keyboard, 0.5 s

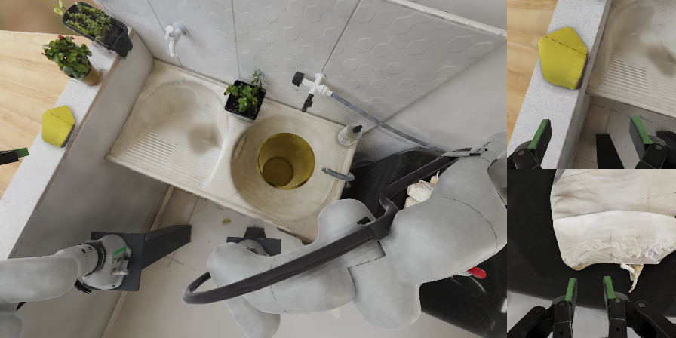R 703 674 42, 20 98 -8, -91 22 35, 36. L -690 534 145, 1 88 48, 100 1 -5, 91. Camera 929, -2 99 17, 100 2 0

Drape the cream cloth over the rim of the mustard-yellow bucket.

R> a38 f12 s14 q2
